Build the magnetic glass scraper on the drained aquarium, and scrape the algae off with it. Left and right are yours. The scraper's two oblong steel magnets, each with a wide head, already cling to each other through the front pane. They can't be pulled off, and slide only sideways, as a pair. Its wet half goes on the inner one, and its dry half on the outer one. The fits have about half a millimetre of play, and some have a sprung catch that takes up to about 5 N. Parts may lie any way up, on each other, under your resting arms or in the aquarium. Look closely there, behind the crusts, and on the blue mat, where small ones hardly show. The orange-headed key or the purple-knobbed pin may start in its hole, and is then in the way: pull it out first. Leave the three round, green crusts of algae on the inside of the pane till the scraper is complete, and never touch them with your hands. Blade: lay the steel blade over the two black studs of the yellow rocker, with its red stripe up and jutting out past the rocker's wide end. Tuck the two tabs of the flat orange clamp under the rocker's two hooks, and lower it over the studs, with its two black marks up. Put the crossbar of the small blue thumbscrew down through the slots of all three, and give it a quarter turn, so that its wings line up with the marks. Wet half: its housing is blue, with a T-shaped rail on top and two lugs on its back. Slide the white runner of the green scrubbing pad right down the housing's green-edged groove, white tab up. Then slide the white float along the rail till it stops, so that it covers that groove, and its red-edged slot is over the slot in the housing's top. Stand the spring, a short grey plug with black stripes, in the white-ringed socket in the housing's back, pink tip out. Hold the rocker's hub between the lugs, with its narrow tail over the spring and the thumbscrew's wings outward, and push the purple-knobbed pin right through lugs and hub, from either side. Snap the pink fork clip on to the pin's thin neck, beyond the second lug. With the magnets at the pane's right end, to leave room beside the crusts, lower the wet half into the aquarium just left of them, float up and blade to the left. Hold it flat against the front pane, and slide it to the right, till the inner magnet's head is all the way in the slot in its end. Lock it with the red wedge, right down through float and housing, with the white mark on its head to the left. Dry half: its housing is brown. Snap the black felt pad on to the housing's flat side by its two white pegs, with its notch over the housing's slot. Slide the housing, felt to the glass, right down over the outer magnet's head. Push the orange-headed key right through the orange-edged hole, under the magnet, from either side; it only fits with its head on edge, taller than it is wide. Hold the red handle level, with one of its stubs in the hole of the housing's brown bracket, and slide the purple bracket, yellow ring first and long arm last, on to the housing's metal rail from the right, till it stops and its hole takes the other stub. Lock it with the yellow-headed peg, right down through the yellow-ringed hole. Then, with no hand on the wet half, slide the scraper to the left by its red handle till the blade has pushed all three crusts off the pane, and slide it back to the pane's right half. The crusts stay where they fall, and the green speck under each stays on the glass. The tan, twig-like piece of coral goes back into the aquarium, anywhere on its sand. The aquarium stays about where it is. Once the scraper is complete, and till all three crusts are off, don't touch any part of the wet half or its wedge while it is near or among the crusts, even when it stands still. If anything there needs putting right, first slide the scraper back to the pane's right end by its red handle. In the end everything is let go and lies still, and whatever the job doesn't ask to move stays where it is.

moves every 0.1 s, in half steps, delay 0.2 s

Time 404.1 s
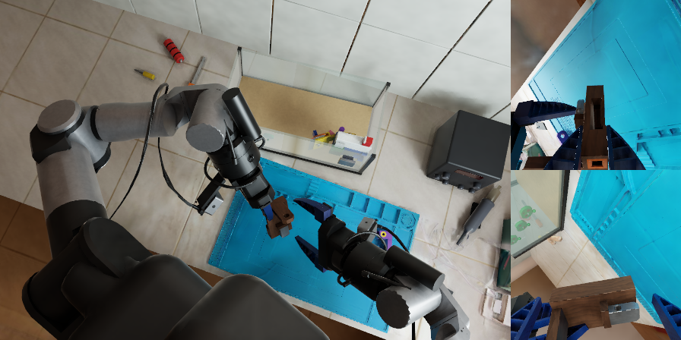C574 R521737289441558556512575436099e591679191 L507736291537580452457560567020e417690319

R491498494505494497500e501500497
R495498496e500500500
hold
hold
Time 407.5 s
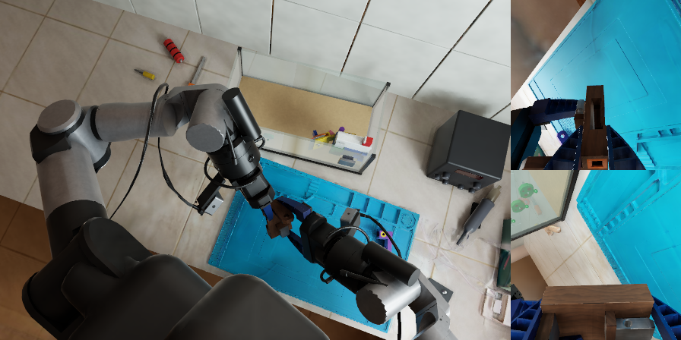C574 R514740292440557557519579441088e589682196 L507736291537580452457560567020e417690319

R500500500500500500460
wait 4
L500498500500500500514
L500500500500500500514
L500500500500500500512
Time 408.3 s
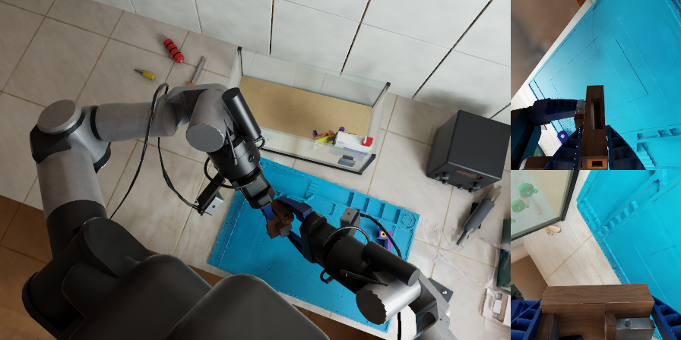C574 R514740292440557557519579441088e589682196 L507736291537580452457560568021e417690319

hold
hold
hold
hold
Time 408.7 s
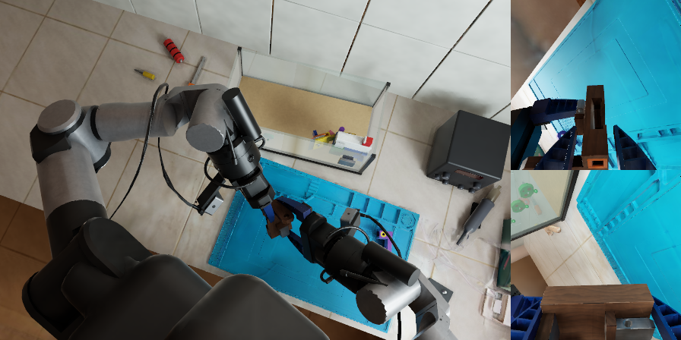C574 R514740292440557557519579441088e589682196 L507736291537580452457560568033e417688319

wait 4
L491482512e495488503
L476448533e484466508
L474438542e479460508
L487466524e489476505
L497492507
hold
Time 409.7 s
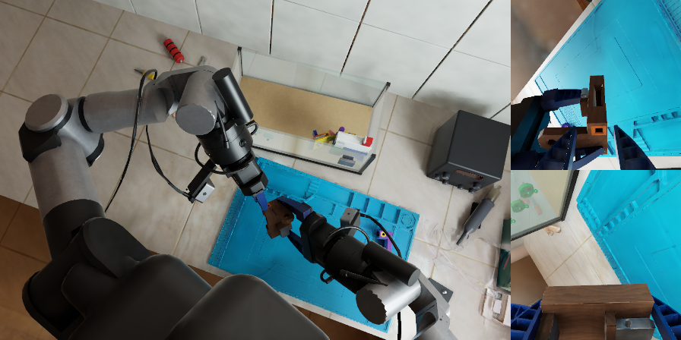C574 R514740292440557557519579441088e590682196 L503727296537580452457560567033e415684320

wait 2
R511504498497502499490e501498497
R541516498490506495490e503492493
R585528497480516491490e506484487
R624534492471524487490e508476479
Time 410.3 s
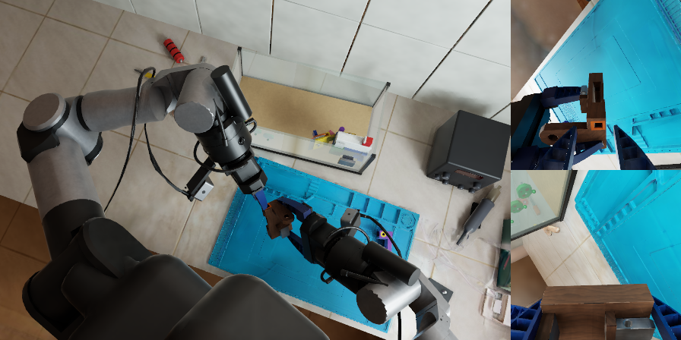C574 R517742292442560555519576438088e590681195 L503727296537580452457560567033e414684320

R656534479463530485490e510470475
R678524466458538486490e510464470
R691510449457544487490e510460466
R693494431455548488490e509456464
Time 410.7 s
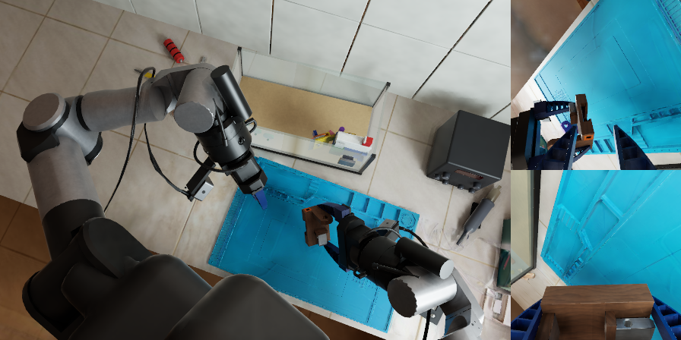C574 R547749286459578547510555417088e592676191 L503727297537580452457560567033e414684320

R685476415455550492490e507456465
R667456405459550495490e504454465
R645444400463550497490e501456464
R618436402468546498490e499460468
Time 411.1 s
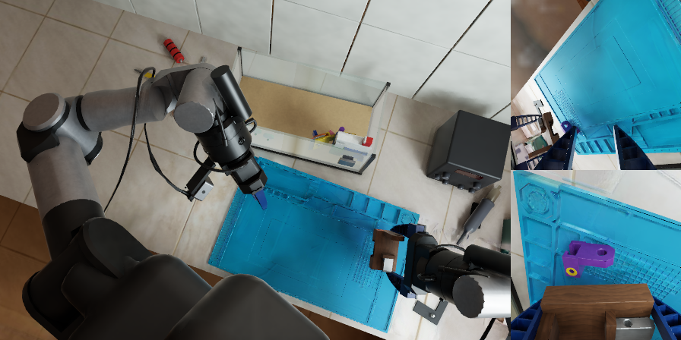C574 R583746268477593528480523405088e593668184 L503727297537580452457560567033e414684320

R593436410473542502490e498464471
R567442422479536504490e497470476
R547454443485526502490e497476480
R527470467493514500490e498486489
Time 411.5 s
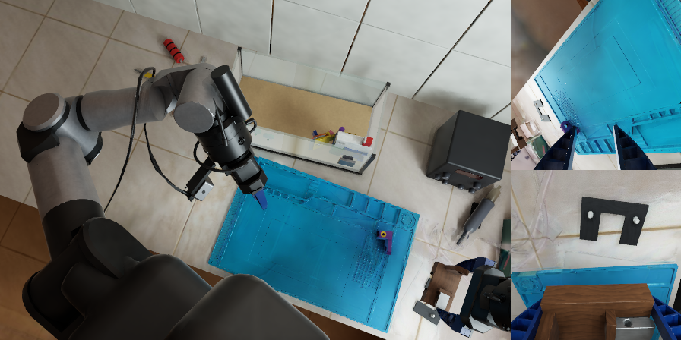C574 R603734249482597513452503412088e593661179 L503727297537580452457560568033e414684320

R512486488497506499490e499494494
R504496495
hold
hold
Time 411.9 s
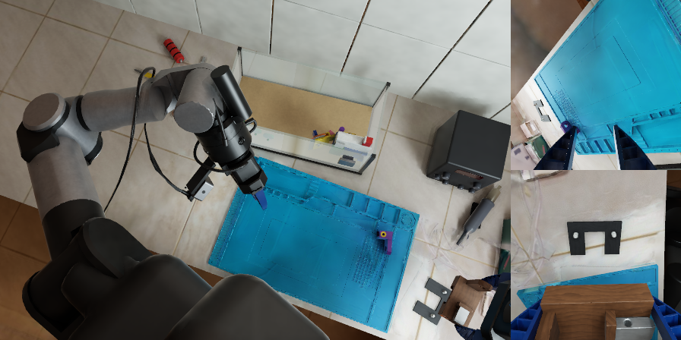C574 R606730245482598511447500415088e593659178 L503727297537580452457560568033e414684320

hold
R504532502e501514502
R505606504e500548507
R496666498e496576512
R485646488e494566506
R489568490e497530502
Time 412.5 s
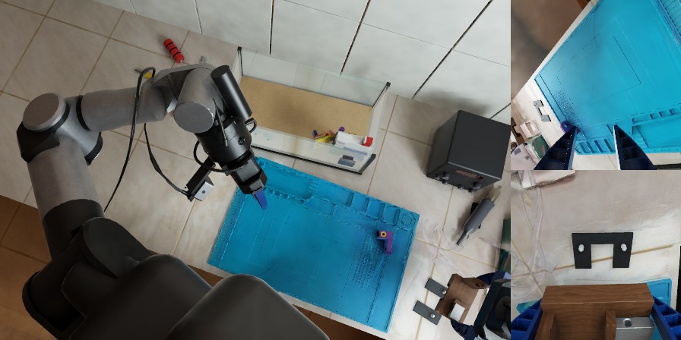C574 R607748246484598512447501415088e593664179 L503727297537580452457560567033e414684320

R497514499
hold
hold
hold
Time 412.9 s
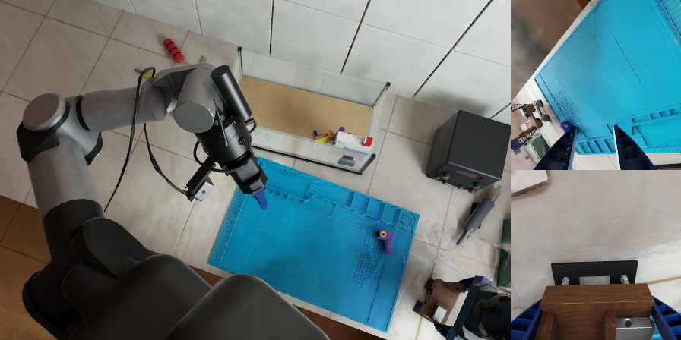C574 R606757245482598511447500415088e592671180 L503727297537580452457560567033e414684320

R499506503e499504498
R499518503e497510499
R500522500503500501490e497512499
R499514498e498506497
R499506498
R500500500
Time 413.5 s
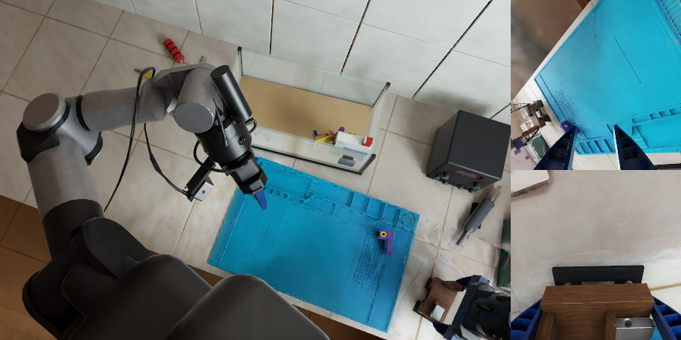C574 R606760245482598512447500415088e592672180 L503727297537580452457560567033e414684320

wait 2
R500506500
R500512500
R499514498
R499516498
R499510498
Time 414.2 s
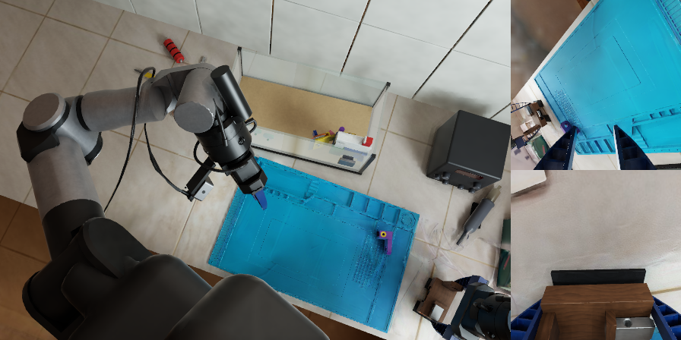C574 R606761245482598512447501415088e592673180 L503727297537580452457560567033e414684320

R499510498
R499512498
R499512498
R499510498
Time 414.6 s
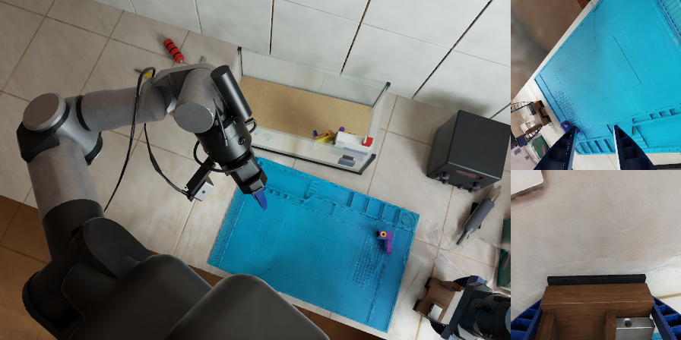C574 R606763245482598512447501415088e592674180 L503727297537580452457560567033e414684320

R499514498
R500500500
hold
hold
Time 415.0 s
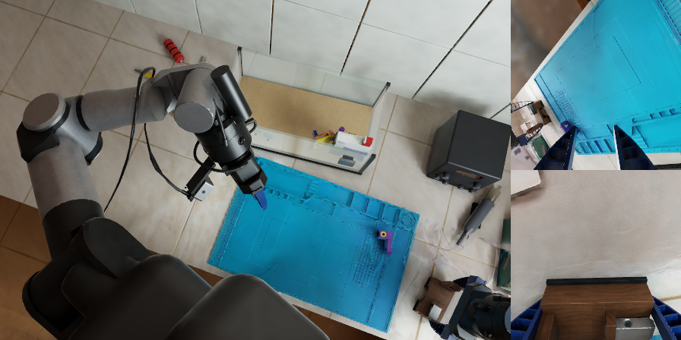C574 R606763245482598512446501416088e592674180 L503727297537580452457560567033e414685320

hold
L504500495496498498500e499506498
L519500477486494492500e495520491
L537496456470486486500e490540480
L550490444454476479500e482558467
L560482445443464476500e474570450
L565474460436454476500e468576435
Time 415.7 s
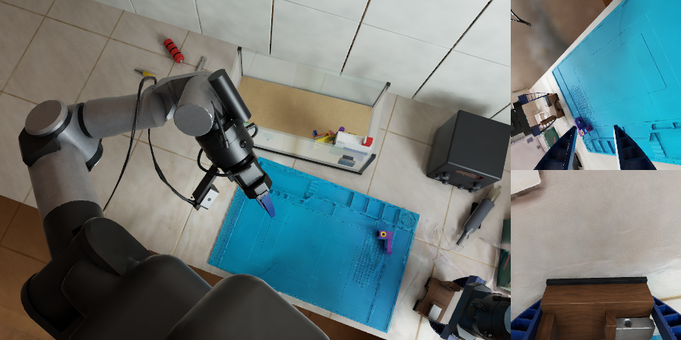C574 R606763245482598512447501416088e592674180 L511725289550565442459576550033e412691315

L563466487430444475500e463574420
L551468525427434477500e456570405
L533480562427428481500e455562392
L511498594431424486500e455550384
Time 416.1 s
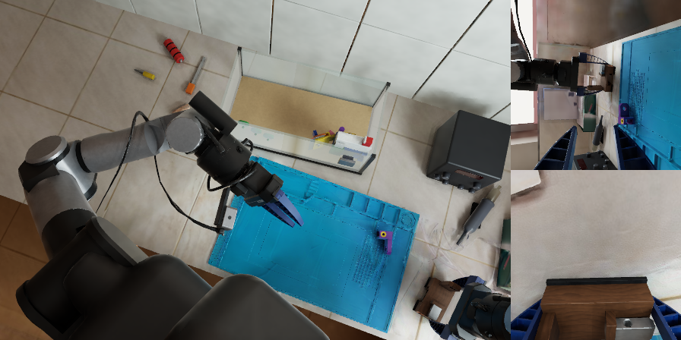C574 R606763245482598512447501415088e592674180 L524718286582523447467594490033e405705300

L483520614434422491500e459534382
L457542618440424494500e462520385
L439558610448430499500e469510395
L432562591457442503500e476502411
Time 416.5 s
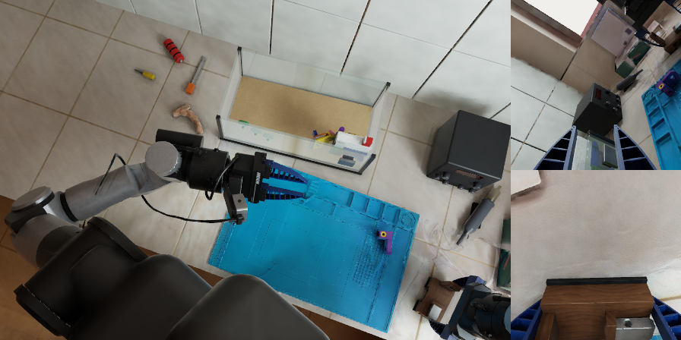C574 R606763245482598512447501415088e592674180 L523720309600500496497577436033e397713279

L436550565469456503500e484498432
L457532538482474502500e491498459
L482514513493490500500e497498483
L496504505
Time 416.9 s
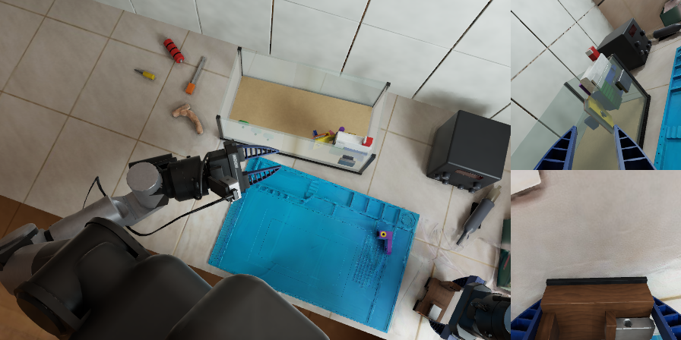C574 R606763245482598512447501415088e592674180 L511730323596505527519561423033e393714265

hold
hold
hold
hold
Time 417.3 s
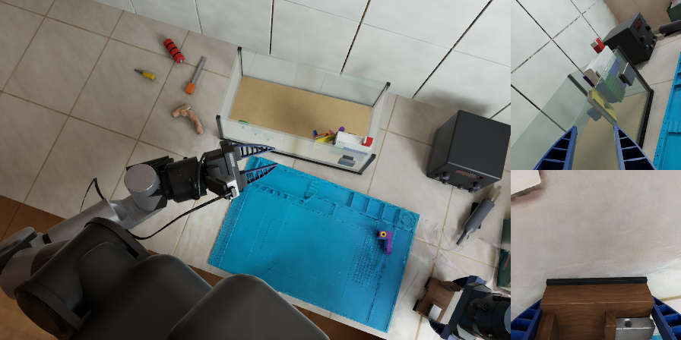C574 R606763245482598512447501415088e592673180 L511731324596504528520560423033e393713263

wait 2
R500466500
R500430500
R504404507
R502398508
R502438508
R502478508
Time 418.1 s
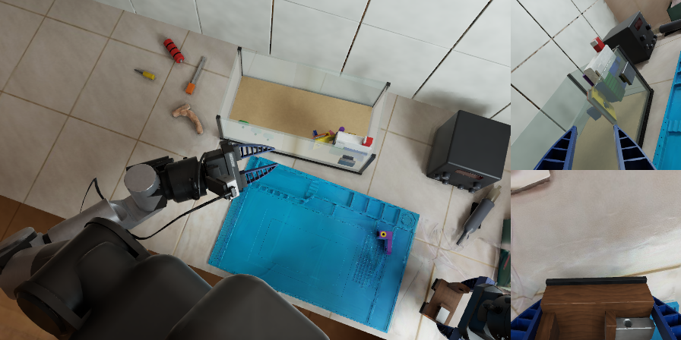C574 R606748244482598511446499416088e592667178 L511731324596504528520560423033e393713263

R499496503
R499498503
R498498504
R498496504
R498496504
R499496503
R499498503
R498498504
R498496504
R498496504
R498498504
R498498504
R498496504
R498496504
R499498503
R499498503
R498496504
R498496504
R499498503
R499498503
R498496504
R498496504
R499498503
R495498508503502501490e500500500
R486500520505504504490e500504500
R474502535510506508490e500510504
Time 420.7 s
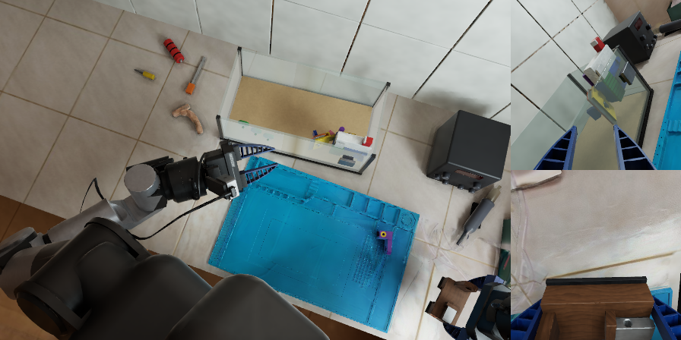C574 R606745245482598512446501416088e593665178 L510731324596504528520560423033e393713263

R460506553515508512490e499516505
R446506568518512515490e500520507
R432504581521516520490e499524510
R420498591522520524490e497528511
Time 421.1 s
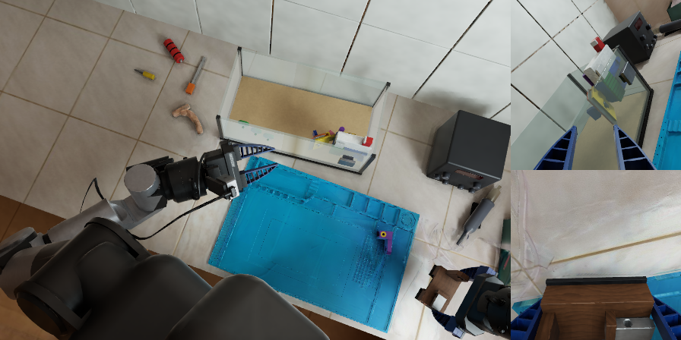C574 R599747255477595522440504420088e592668179 L510731324596504528520560423033e393713263

R411492599523522530490e497532514
R400482605526524535490e495536515
R396472606523530542490e492538514
R389458606523532549490e489542513
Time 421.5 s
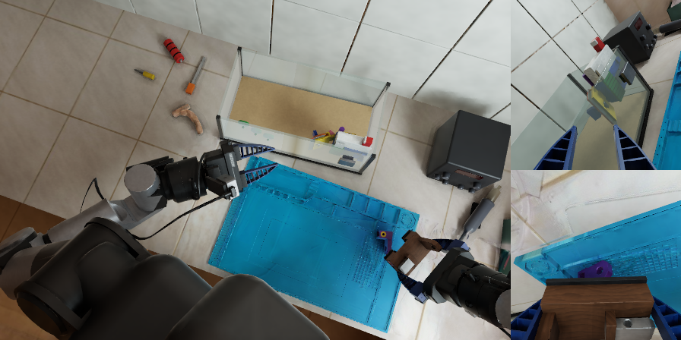C574 R582745275464583543426503433088e591674181 L510731324596504528520560423033e393713263

R390446605523534554490e488544515
R395432600520536560490e485546514
R402420593517538567490e483548515
R415410587514538573490e481550514
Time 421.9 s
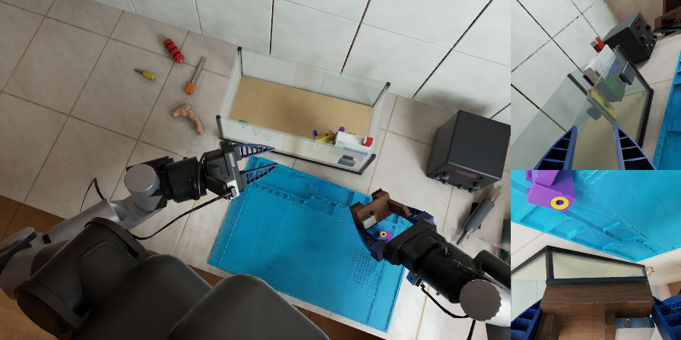C574 R560735297451557566414479454088e589683184 L510731324596504528520560423033e393713263

R429406579511538580490e476550515
R444404569509538584490e475550513
R460406557506536586490e472550512
R477414547500534589490e470550512
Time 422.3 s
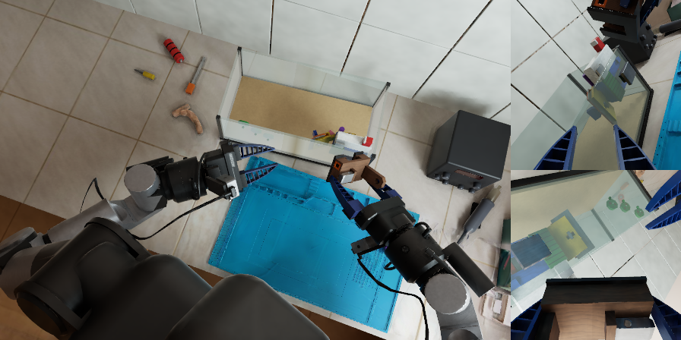C574 R546716315451521585429434476088e585693187 L510731324596504528520560423033e393713263

R493420539500534592490e467548511
R505432532498532593490e464546510
R515448524496530594490e462544511
R521468515495528592490e460544508
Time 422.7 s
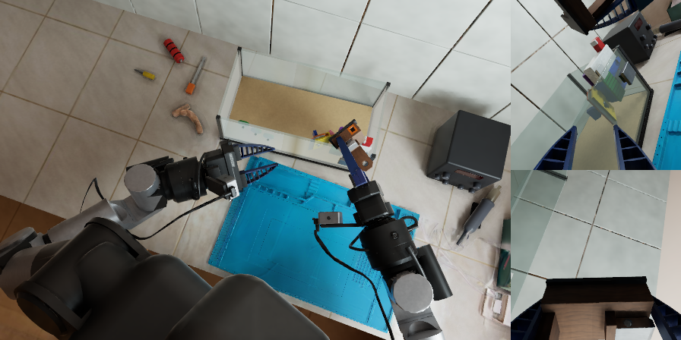C574 R545700324470495595482402489088e578703189 L510731324596504528520560423033e393713263

R525482506494526590490e459542506
R524496502493524589490e459538506
R523506495492524587490e459534506
R518518491491522581490e462530507
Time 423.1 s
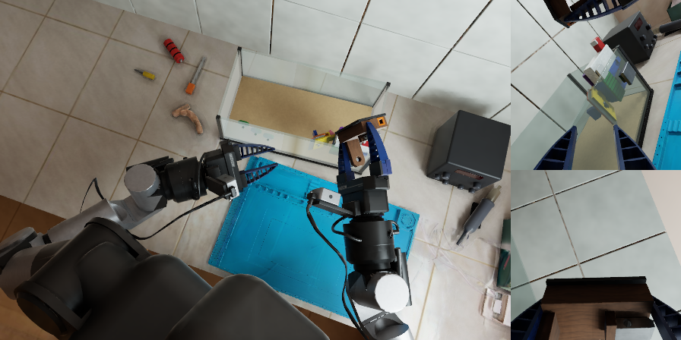C574 R550697326497489599547412492088e570711191 L510731324596504528520560423033e393713263

R512526488492520575490e461528505
R508530486492518571490e463526504
R501534483491518566490e465522505
R498532482492516559490e467520504
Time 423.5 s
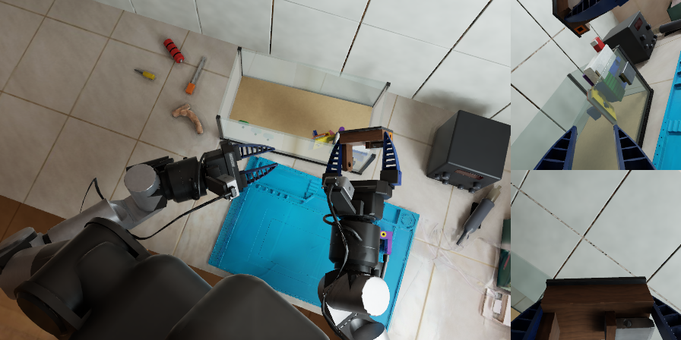C574 R553703323516501599586450487088e563717192 L510731324596504528520560423033e393713263

R490532483492512552490e470516504
R491528482494512544490e473514502
R491524485494512536490e478512502
R490520487494508529490e483508503
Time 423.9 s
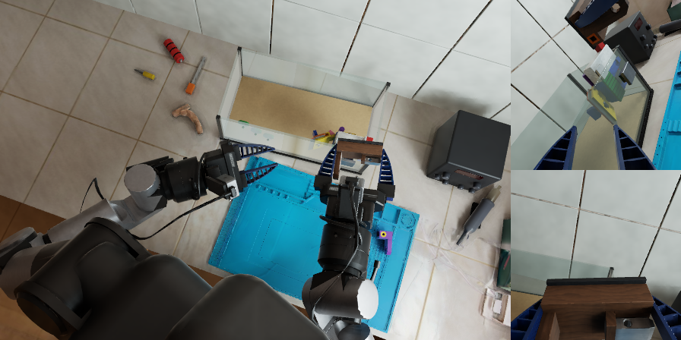C574 R552711320524515596596485478088e557720193 L510731324596504528520560423033e393713263

R489512490496504521490e488506500
R496506493498504513490e493504500
Re496502500
hold
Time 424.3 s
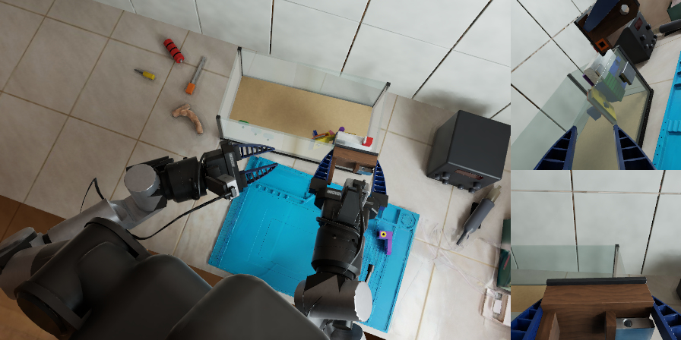C574 R551714317525522594597499474088e554722193 L510731324596504528520560423033e393713263

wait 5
R506522513e496502500
R510568531e485506498
R512588530e484508496
R503556512e491504496
